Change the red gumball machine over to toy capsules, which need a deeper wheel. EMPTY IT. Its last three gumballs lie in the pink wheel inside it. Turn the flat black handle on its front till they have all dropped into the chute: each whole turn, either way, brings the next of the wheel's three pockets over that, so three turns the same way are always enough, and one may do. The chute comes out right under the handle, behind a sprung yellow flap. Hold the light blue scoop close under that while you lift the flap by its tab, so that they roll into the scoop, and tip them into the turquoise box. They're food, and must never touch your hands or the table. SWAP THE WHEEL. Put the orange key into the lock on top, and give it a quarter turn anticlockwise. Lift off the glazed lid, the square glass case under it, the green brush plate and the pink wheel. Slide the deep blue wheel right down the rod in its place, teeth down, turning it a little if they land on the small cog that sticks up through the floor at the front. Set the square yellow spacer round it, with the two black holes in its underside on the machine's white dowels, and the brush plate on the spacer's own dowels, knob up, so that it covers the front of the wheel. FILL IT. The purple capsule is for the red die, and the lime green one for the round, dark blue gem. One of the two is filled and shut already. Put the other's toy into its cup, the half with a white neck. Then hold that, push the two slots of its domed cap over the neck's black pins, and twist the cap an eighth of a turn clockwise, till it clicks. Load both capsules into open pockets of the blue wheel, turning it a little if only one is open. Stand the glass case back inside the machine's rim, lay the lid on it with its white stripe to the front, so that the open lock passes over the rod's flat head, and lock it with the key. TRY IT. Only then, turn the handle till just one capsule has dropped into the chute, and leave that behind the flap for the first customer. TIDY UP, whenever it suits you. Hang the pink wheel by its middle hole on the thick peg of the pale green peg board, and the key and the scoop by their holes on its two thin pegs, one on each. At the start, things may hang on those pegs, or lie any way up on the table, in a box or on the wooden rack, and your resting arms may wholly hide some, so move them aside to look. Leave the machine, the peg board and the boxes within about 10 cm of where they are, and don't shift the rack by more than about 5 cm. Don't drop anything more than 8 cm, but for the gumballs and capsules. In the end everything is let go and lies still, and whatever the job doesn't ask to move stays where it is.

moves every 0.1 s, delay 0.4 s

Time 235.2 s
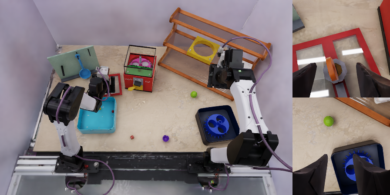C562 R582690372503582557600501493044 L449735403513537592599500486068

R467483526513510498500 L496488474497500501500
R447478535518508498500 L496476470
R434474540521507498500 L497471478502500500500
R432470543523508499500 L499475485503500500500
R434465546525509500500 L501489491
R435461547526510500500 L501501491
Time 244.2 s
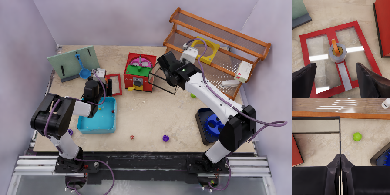C562 R548687379544557569586495449002 L447728393513538592599500486068

R487543494515506499498
R493539502513505499498
R505526506512505498498
R510515507512505498498
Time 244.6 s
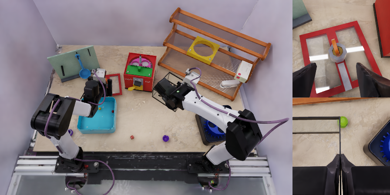C562 R551708362554552567579497439002 L447728393513538592599500486068

R509507508511504497498
R510503507510503495498
R512500504508503494498
R512500501505502494498
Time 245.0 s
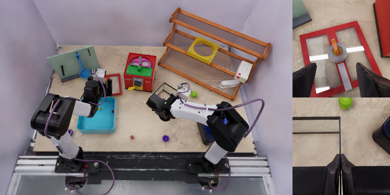C562 R548723360554552567579497438002 L447728393513538592599500486068

R512499500504502495498
R511499499503502495498
R511499499502502495498
R511499498502502495498
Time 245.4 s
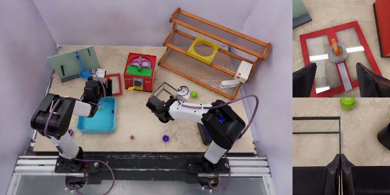C562 R548725362555548569578501437002 L447728393513538592599500486068

R511498498502502496498
R510498498502502496498
R510498498501502496498
R508498498501501496498
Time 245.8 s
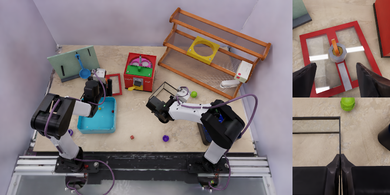C562 R548726362555546569578501437002 L447728393513538592599500486068

R507498499501501497498
R506498499500501497498
R504497500
R502497500
